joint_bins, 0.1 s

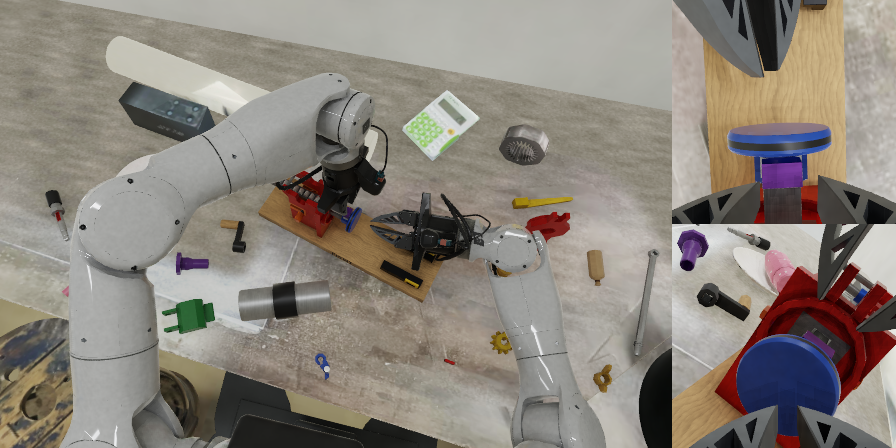R joints -51 -52 51 -76 24 -24 66, 476 -32 108, 5 97 -23, 84 8 53, 9. L joints -29 -78 36 -66 -51 20 -76, 481 38 155, -8 -11 -99, -95 30 4, 34. Camera 105 -29 965, 38 9 -92, 23 -97 0

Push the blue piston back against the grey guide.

132 123 125 130 127 135 130 0 119 139 128 111 128 132 129 95
